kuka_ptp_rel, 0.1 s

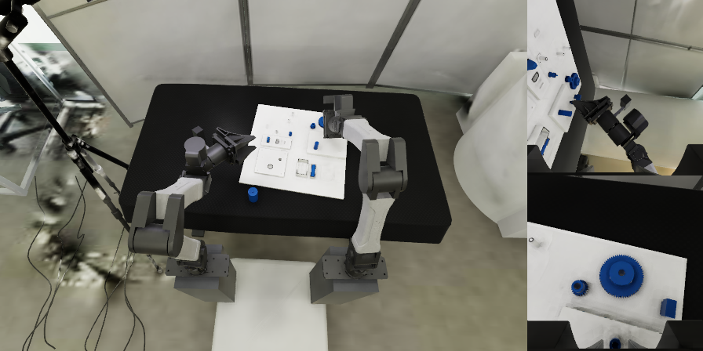R joints 5 117 81 -14 0 0, 492 -209 44, 64 6 -77, 9 -100 0, 26. L joints -5 82 30 44 40 -91, 340 78 202, 70 -71 -10, 15 0 99, 44. Camera -175 28 955, 47 2 -88, 2 -100 -1

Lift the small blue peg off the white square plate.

R: PTP_REL {A1 0.01, A2 0.14, A3 0.05, A4 0.08, A5 0.01, A6 0.01}
R: GRIP(25.9)
L: GRIP(44.1)
